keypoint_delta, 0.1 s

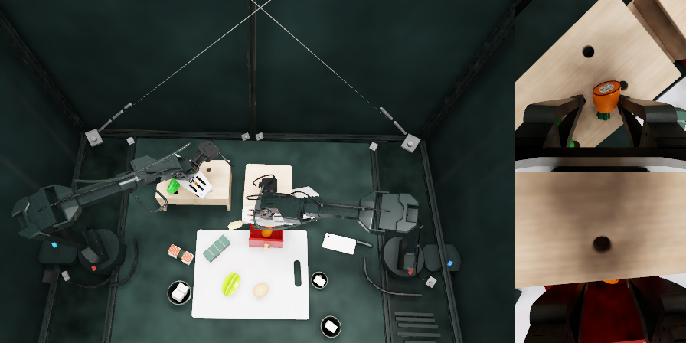R 36 1251 376, 3 100 0, 100 -3 -5, 37. L -177 1164 482, 16 97 18, 74 1 -68, 41. Camera 1300, 0 91 41, 100 0 0

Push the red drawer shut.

R499441488489498509498501510 L492461498508498498502499505
